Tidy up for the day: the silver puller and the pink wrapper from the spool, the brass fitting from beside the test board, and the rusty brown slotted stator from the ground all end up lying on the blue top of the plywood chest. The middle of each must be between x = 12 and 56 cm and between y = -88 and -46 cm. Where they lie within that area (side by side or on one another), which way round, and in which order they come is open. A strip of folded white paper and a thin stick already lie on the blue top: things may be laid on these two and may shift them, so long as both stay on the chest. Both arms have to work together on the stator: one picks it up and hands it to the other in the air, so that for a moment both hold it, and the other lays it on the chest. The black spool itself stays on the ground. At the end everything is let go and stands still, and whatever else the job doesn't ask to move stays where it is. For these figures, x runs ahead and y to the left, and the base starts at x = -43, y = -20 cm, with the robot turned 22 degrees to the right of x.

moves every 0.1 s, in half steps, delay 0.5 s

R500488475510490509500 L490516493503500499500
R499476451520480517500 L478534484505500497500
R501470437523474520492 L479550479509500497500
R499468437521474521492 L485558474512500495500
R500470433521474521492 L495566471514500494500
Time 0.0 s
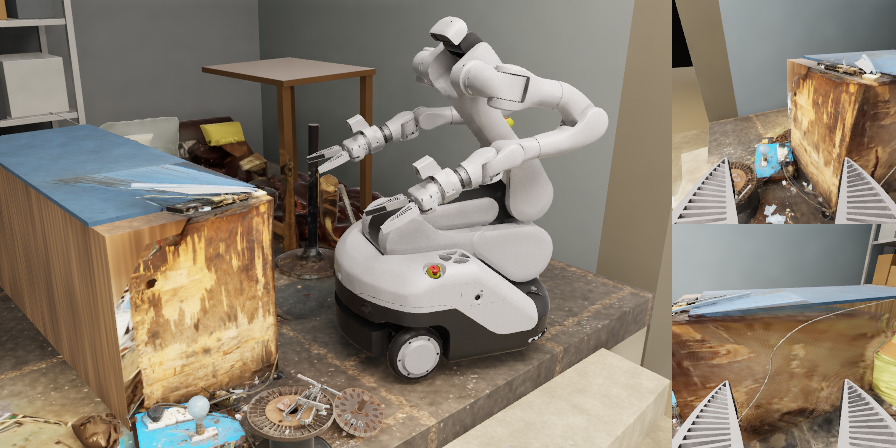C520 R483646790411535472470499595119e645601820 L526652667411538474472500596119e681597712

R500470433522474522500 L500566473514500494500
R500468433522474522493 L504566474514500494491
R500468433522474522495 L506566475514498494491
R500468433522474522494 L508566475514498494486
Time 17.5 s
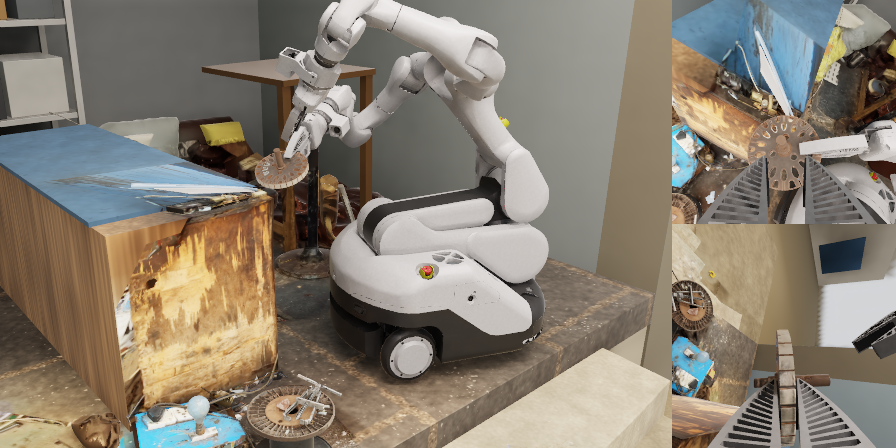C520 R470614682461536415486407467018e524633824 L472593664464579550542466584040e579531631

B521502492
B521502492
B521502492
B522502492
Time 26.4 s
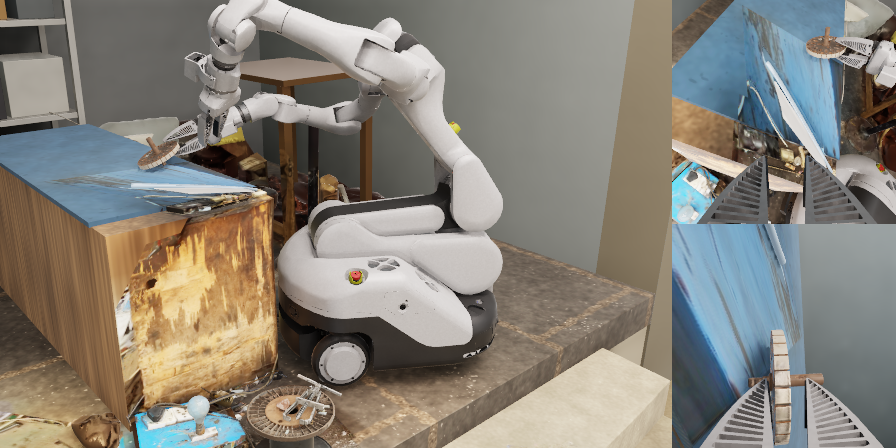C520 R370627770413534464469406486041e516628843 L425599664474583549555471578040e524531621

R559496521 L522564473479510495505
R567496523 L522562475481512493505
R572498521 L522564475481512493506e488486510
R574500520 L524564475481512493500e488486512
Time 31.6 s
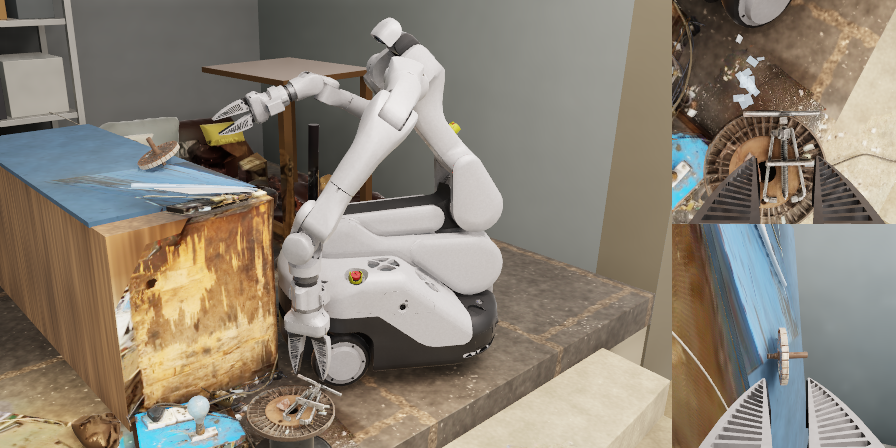C520 R407613786414535464468406486042e551626847 L488725602503600506593500462061e522566614

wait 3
L500504502
L500508502
L500536502
L498562502498502500500
L508574499
L514574500
L514558500
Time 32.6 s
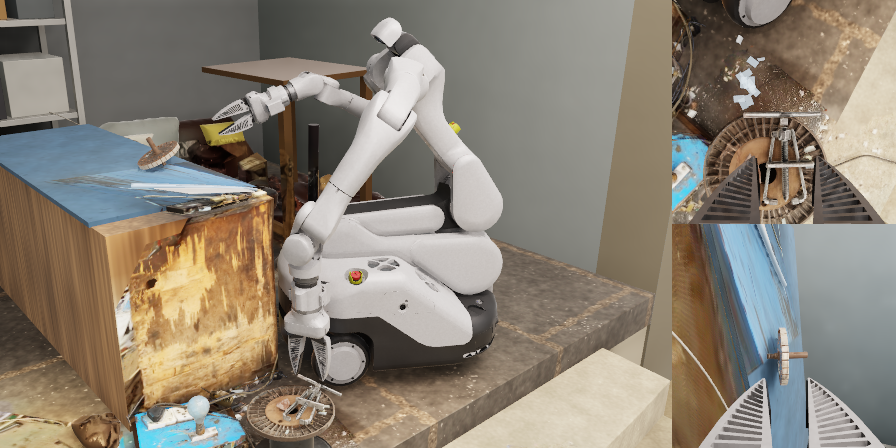C520 R407613786414535464468406486042e551626847 L487726602502600506593500462061e520568615

L516544499
L509526497
L507516497
L502508498500500500460
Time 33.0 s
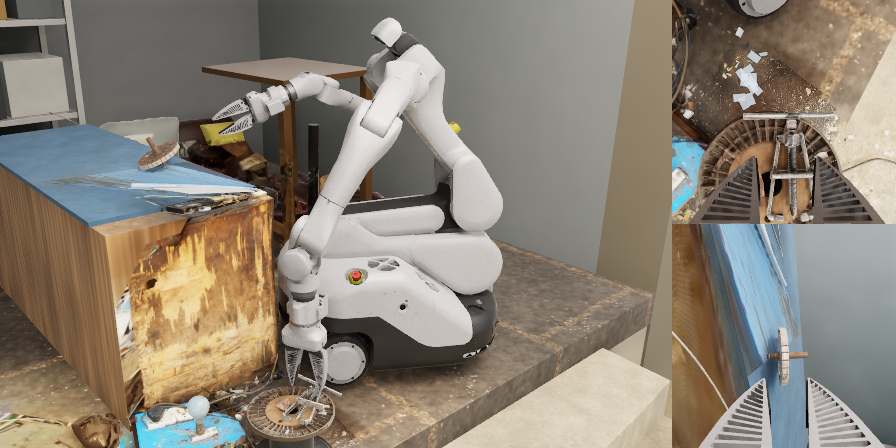C520 R407613786414535463468406486042e551626847 L485738603501600506592502462061e513574618

L502504500500500500460
L502502500500500500460
L502500500500500500460
L502500500500500500460
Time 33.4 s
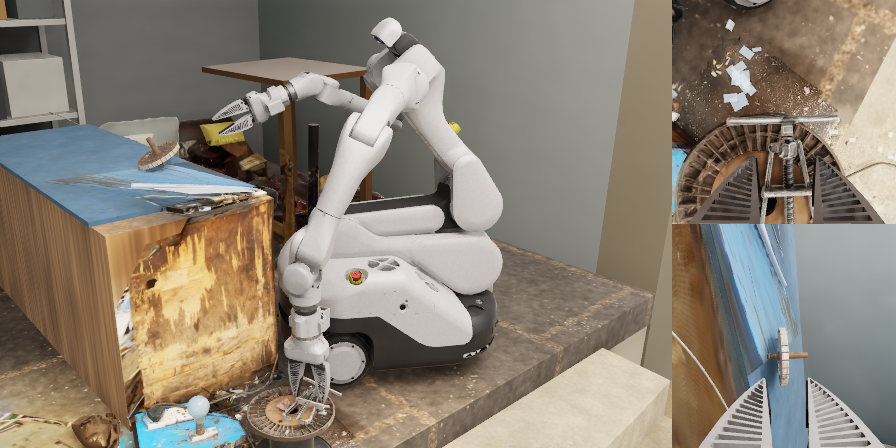C520 R407613786414535463468406486042e551626847 L487744603502600506592500461061e509580621

L502484500
L500466498
L495436491
L491414491
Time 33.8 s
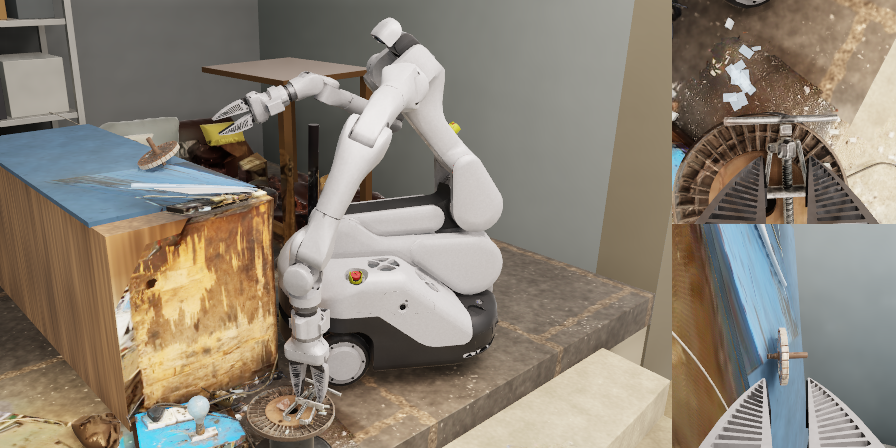C520 R407613786414535463468406486042e551626847 L487744603502600506592500461045e509580621

L483410493e576436467
L479414495e579450472
L490448496
L490480496
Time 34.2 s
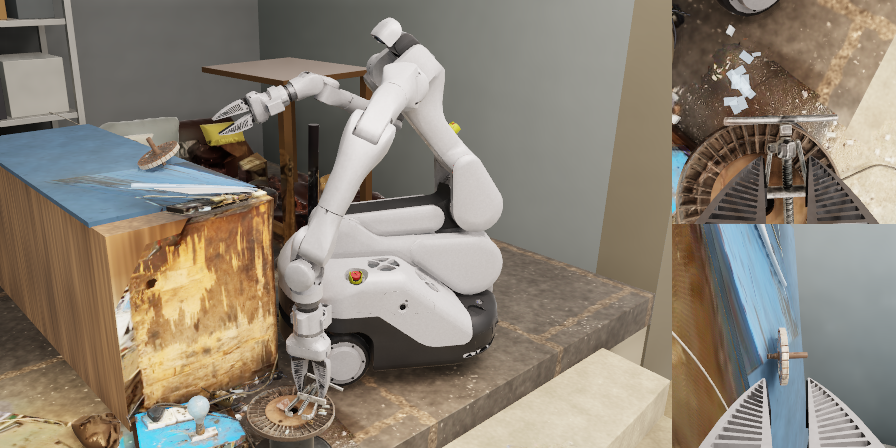C520 R407613786414535463468406486042e551626847 L489738604503600506592499461045e514575618

L497496495
hold
hold
hold
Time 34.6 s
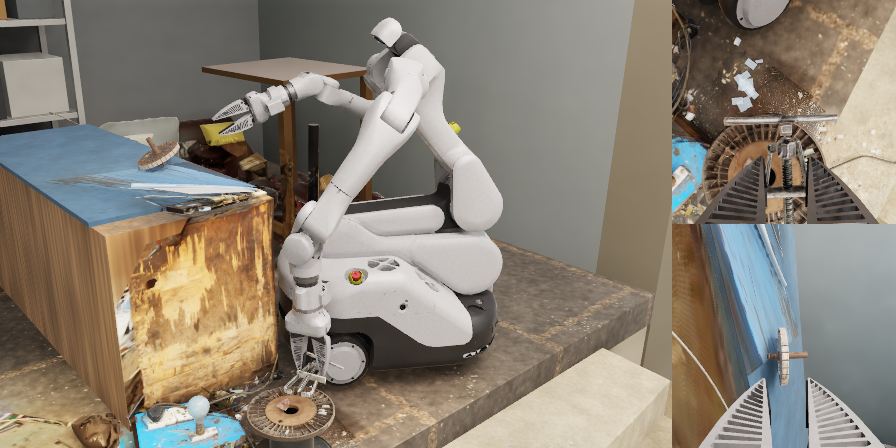C520 R407613786414535463468406486042e551626847 L487724603502600506592500462045e524566613

hold
hold
L489466506502502498490
L478434513504504499490
L454406525508506501490
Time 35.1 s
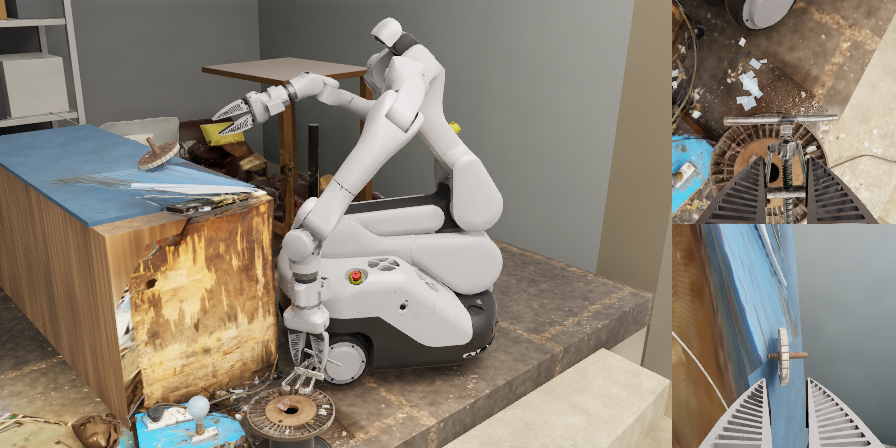C520 R407613786414535463468406486042e551626847 L487723603502600506592501462045e526565613

L444396532510508502490
L435390540510508502490
L437392543510508500490
L436394545510508502490
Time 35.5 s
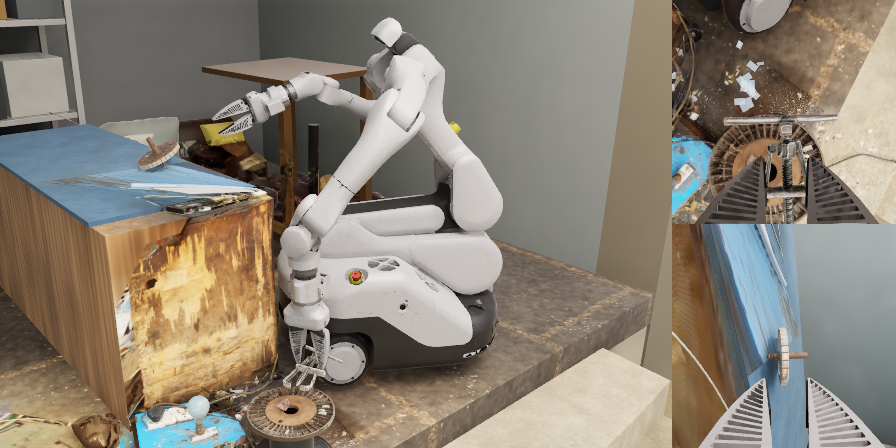C520 R407613786414535463468406486042e551626847 L486717604504600507592499460045e528563613

L439398543510510502490
L438400549510510502490
L438402549506510501490
L439404551506508501490e462442524
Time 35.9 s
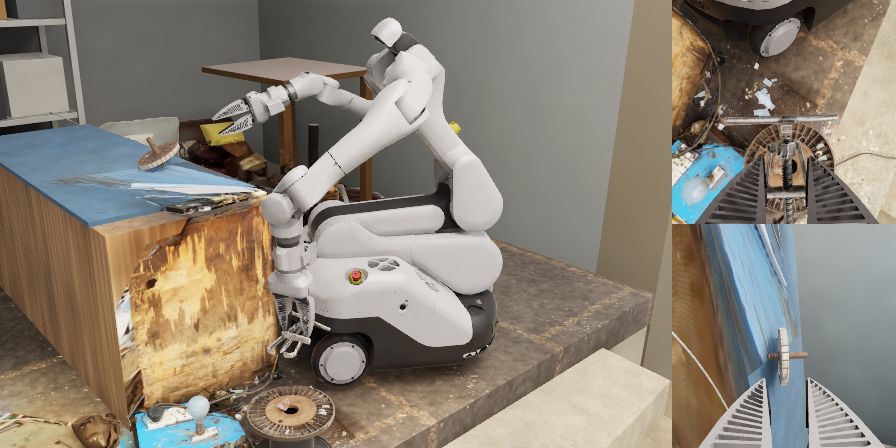C520 R407613786414535463468406486042e551626847 L478699610506599513590501456045e530557612

L439404555506508503490e459438530
L435400553501510504490
L434402559501508504490
L438410563501508504490
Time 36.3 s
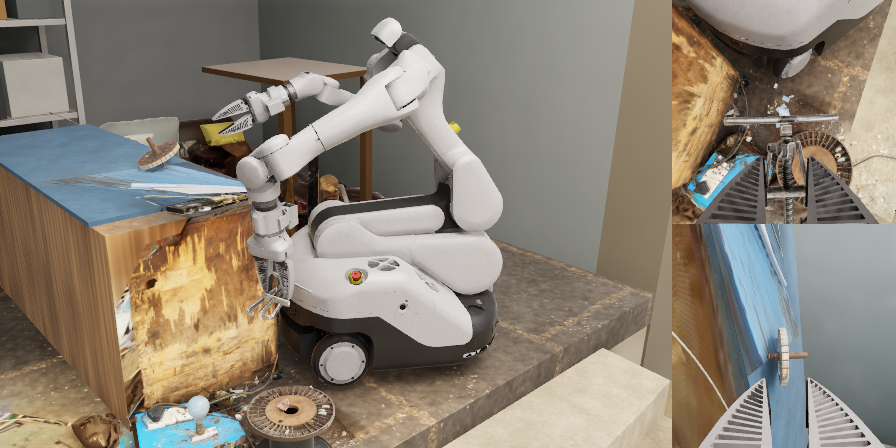C520 R407613786414535463468406486042e551626847 L465677621507598519586504450045e525548615

L441414566501506506490
L441418570499506506490e471440546
L440418572497506506490e465434555
L436418575495506509490
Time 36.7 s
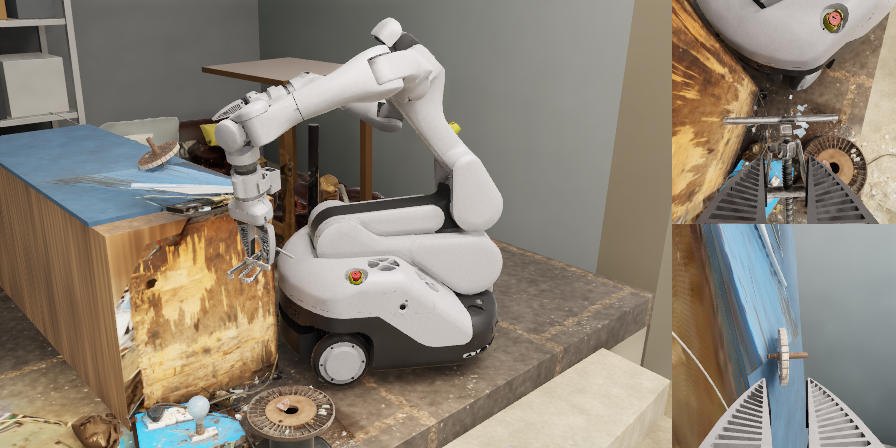C520 R407613786414535463468406486042e551626847 L454658633507597522583507445045e519537620

L437422579495506509490
L440428586495506509490
L442434588493504507490e470444576
L453448578493504507490e472450577
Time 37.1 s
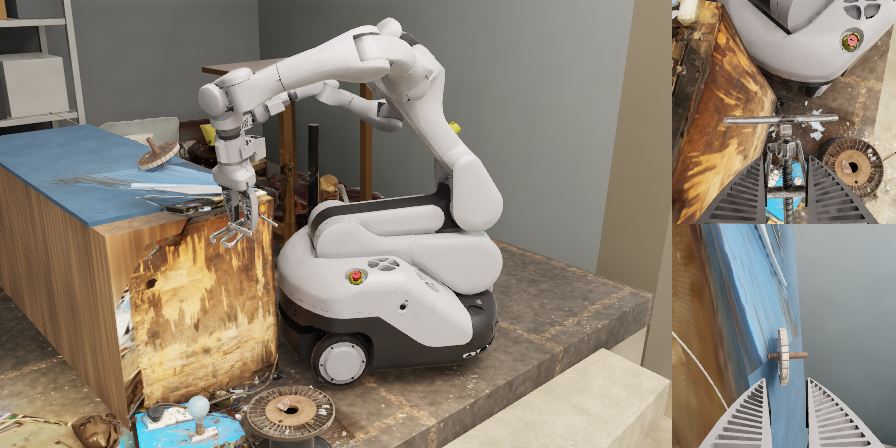C520 R407613786414535463468406486042e551626847 L443642646505597522580509441045e514528628

L458458562491504507490
L464466559493502505490
L466470563493502505490
L468474564493502505490
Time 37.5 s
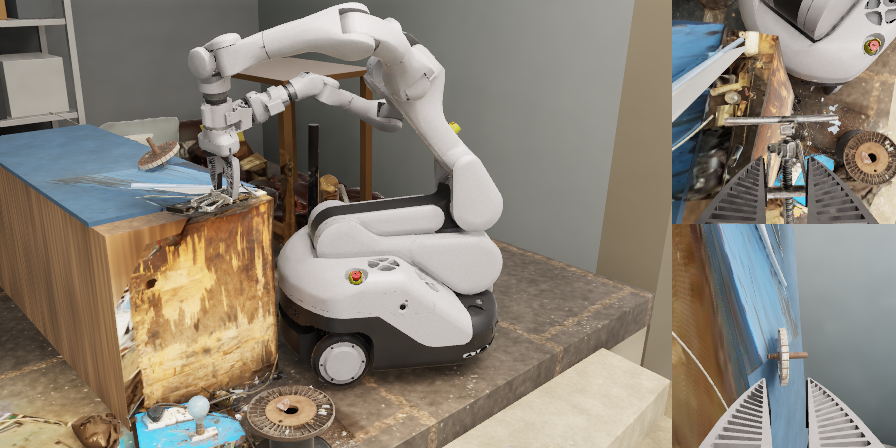C520 R407613786414535463468406486042e551626847 L431628663500598518578511438045e509518639

L468478564493502505490e482478566
L470482564493502505490e481482570
L467480568493504505490
L469484572495504505490
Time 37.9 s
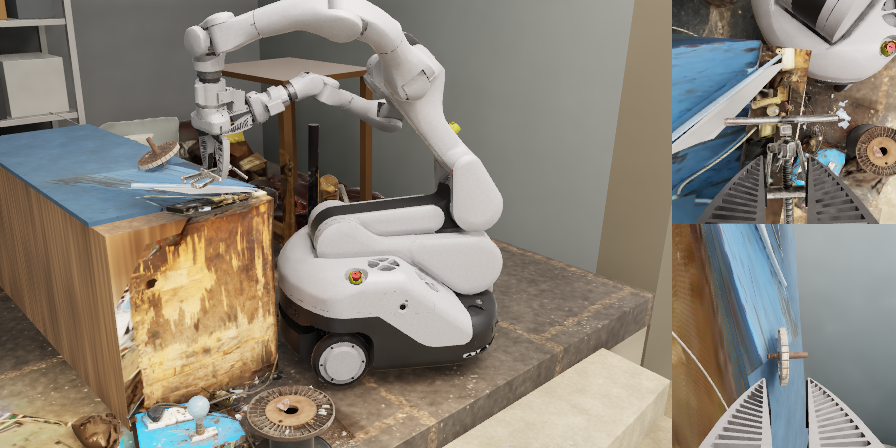C520 R407613786414535463468406486042e551626847 L425621673497599513575511435045e505511650

L471494570493502503490
L475500571494502501490
L477504571496504501490
L479510572496504501490e479510568
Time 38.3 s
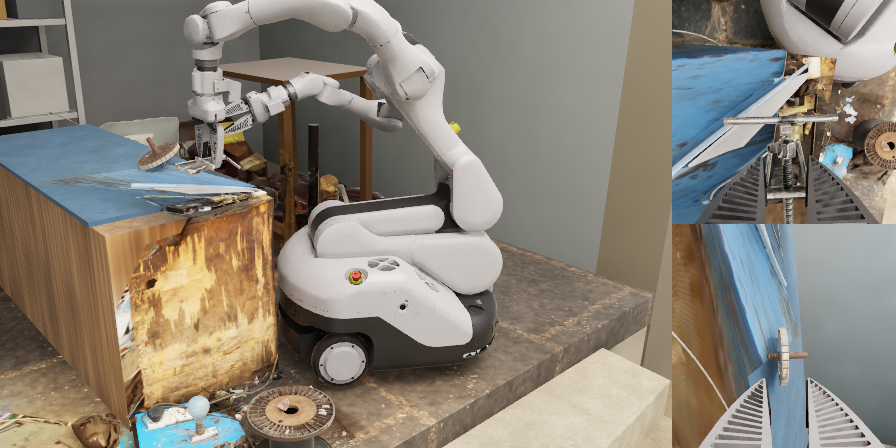C520 R407613786414535463468406486042e551626847 L419616686494599509574511433045e502508661

L480514574496504501490e479514570
L480518576498504502490
L482524576498504500490
L485532571498504498490
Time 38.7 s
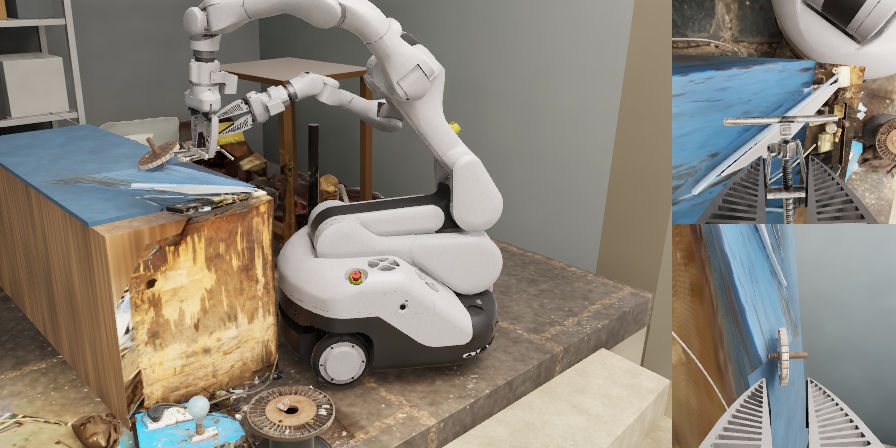C520 R407613786414535463468406486042e551626847 L412614701491599504571510430045e497508674

L489538571500504498490
L494544566500504498490
L494546562502504498490
L496532542
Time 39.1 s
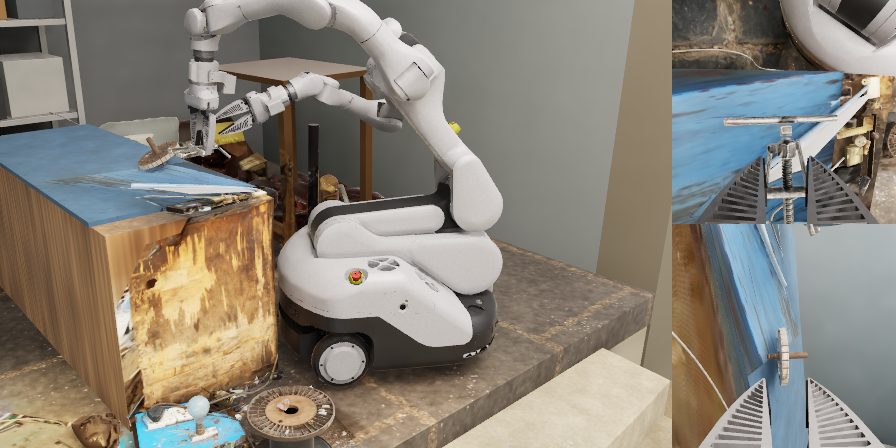C520 R407613786414535463468406486042e551626847 L409616713490599502569508428045e494511684

L500534528e491520529
L498538524502500498490e492520527
L500534526
L501528522
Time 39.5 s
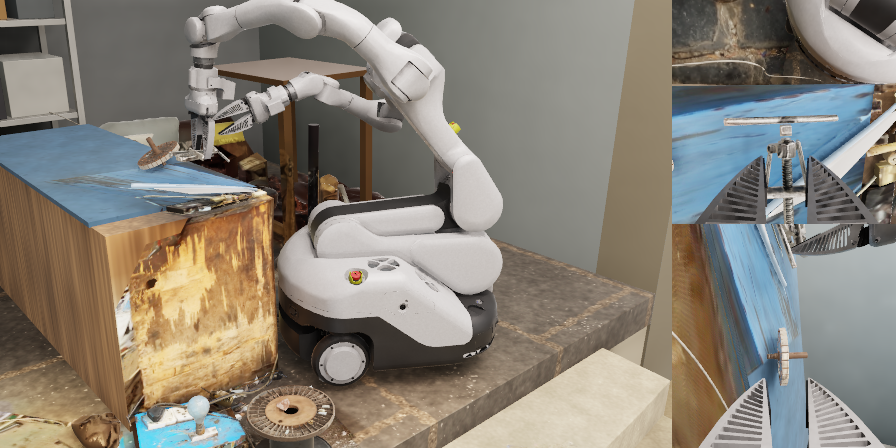C520 R407613786414535463468406486042e551626847 L406624727491600501566507425045e489518693

L500526512
L499522506
L499520504
L500518502
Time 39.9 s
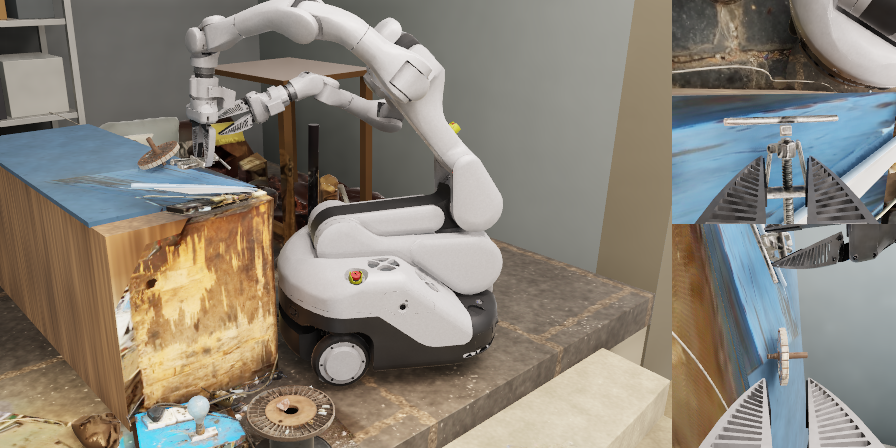C520 R407613786414535463468406486042e551626847 L406630731491600502566507425045e488521697

L498516502
L498514502
L498514502
L498514500
